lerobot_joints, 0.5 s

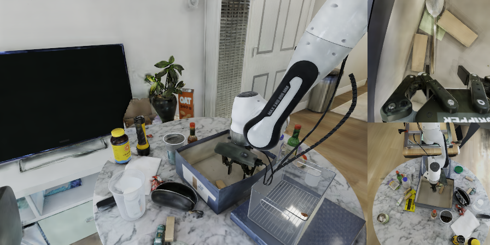R joints -2 35 4 -124 -7 160 89, 549 24 33, 0 0 -100, 99 14 0, 60. Camera 252 595 587, 65 -61 -45, -69 -72 -2
{"j1.pos": -2.0, "j2.pos": 35.1, "j3.pos": 3.8, "j4.pos": -123.6, "j5.pos": -7.4, "j6.pos": 159.7, "j7.pos": 89.1, "grip.pos": 69}

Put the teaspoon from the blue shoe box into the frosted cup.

{"j1.pos": -1.9, "j2.pos": 37.2, "j3.pos": 3.4, "j4.pos": -122.6, "j5.pos": -7.6, "j6.pos": 161.1, "j7.pos": 88.9, "grip.pos": 69}
